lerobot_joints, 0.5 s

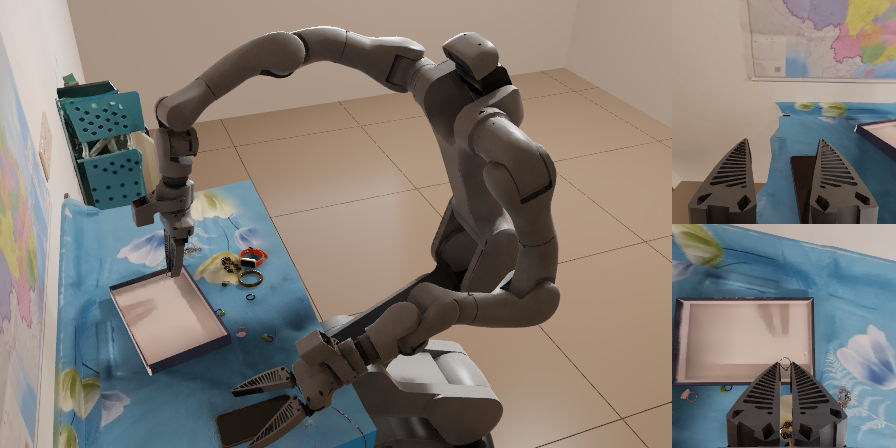R joints 40 -11 -150 -51 153 -58 -8, 488 -182 69, 15 2 -99, 21 -98 1, 18. L joints 91 5 -17 -136 -7 48 -12, 424 336 96, 93 0 -38, 0 -100 0, 119. Base. Camera 525 1131 1060, -27 -78 -56, -94 33 0
{"right_j1.pos": 40.3, "right_j2.pos": -11.1, "right_j3.pos": -150.1, "right_j4.pos": -51.4, "right_j5.pos": 153.5, "right_j6.pos": -57.8, "right_j7.pos": -8.3, "right_grip.pos": 15, "left_j1.pos": 91.2, "left_j2.pos": 5.2, "left_j3.pos": -17.2, "left_j4.pos": -135.6, "left_j5.pos": -7.0, "left_j6.pos": 47.9, "left_j7.pos": -11.8, "left_grip.pos": 99, "forward.pos": 0.0, "left.pos": 0.0, "turn_left.pos": 0.0}

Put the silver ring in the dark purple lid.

{"right_j1.pos": 39.6, "right_j2.pos": -10.7, "right_j3.pos": -149.6, "right_j4.pos": -52.4, "right_j5.pos": 153.5, "right_j6.pos": -52.1, "right_j7.pos": -9.8, "right_grip.pos": 12, "left_j1.pos": 91.2, "left_j2.pos": 5.2, "left_j3.pos": -17.2, "left_j4.pos": -135.6, "left_j5.pos": -7.0, "left_j6.pos": 47.9, "left_j7.pos": -11.8, "left_grip.pos": 99, "forward.pos": -0.1, "left.pos": 0.0, "turn_left.pos": 0.0}
